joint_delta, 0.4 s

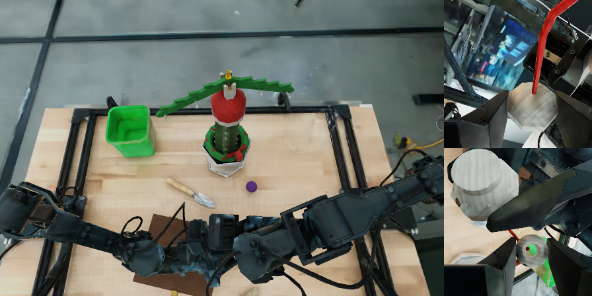R joints 19 99 98 -57 21 -76, -77 -30 258, 18 59 -79, -4 80 60, 25. L joints -20 113 54 71 -25 -112, -124 -55 242, 7 -98 19, 45 20 87, 34. Camera -149 -7 843, 40 -2 -91, -3 -100 1

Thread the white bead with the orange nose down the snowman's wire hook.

R495497488511497497488 L500500500500500500488
